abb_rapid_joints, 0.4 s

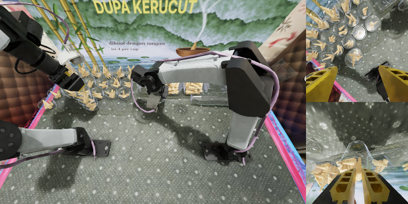R joints 57 115 83 -51 28 -105, 279 -16 65, 46 -16 -87, 33 94 -1, 12. L joints 15 72 76 -85 12 50, 217 335 215, 20 -15 -97, -58 -81 1, 90. Camera -82 5 557, 52 2 -85, 3 -100 -1
T_ROB_R: MoveAbsJ [57.5,114.7,83.1,-51.3,28.1,-105.0], vmax, fine, tool0;
T_ROB_R: g_MoveTo 11.7;
T_ROB_L: MoveAbsJ [15.2,72.2,75.8,-84.7,11.5,49.8], vmax, fine, tool0;
T_ROB_L: g_MoveTo 89.7;

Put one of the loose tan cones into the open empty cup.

T_ROB_R: MoveAbsJ [57.2,115.6,81.7,-49.5,28.7,-106.2], vmax, fine, tool0;
T_ROB_R: g_MoveTo 6.1;
T_ROB_L: g_MoveTo 90.2;
